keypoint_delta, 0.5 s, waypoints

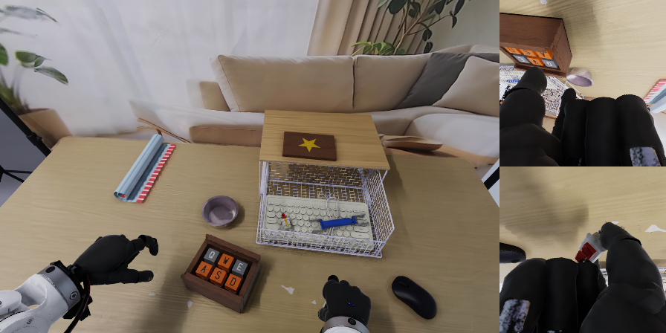R 179 666 207, -32 89 33, -72 0 -69, 19, tips 5 -130 205, 12 -153 196, -20 -127 106, -7 -125 94, 13 -116 90. L -223 569 262, 71 71 3, -3 -1 100, 36, tips -22 131 208, -3 173 204, -19 130 106, -5 129 94, 12 123 88. Camera 719, 0 72 70, 100 1 0

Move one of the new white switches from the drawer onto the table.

R468495529541525430570526455t500500500 L500500500500500495500500504t500500500
